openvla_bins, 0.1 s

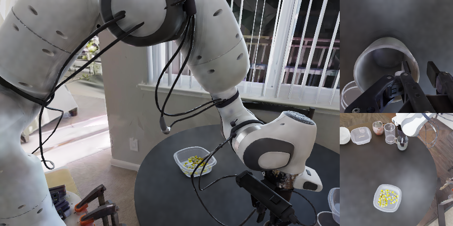R 276 320 654, -5 91 41, -49 -38 78, 30. Camera 660, 2 -91 -42

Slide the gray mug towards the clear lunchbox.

128 128 128 128 128 128 86
